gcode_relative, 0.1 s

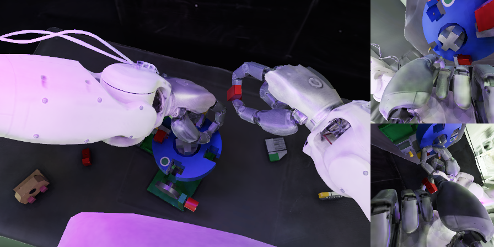R 462 -21 313, 9 72 -68, -97 -11 -24, 15, tips -42 -82 196, -38 -103 196, -21 -75 99, -2 -79 92, 15 -87 82. L 417 3 226, -22 -42 -88, 97 -15 -17, 0, tips -37 93 188, -38 98 189, -20 75 102, 0 77 96, 19 83 84. Camera 187 3 796, 38 9 -92, 24 -97 0

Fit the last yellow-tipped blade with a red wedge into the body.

T1 G91 G1 X-0.9 Y0.8 Z1.9 A1.9 B-0.5 C0.0 S0.0
T2 G91 G1 X1.5 Y3.8 Z4.5 A-0.1 B1.5 C-0.6 S0.0
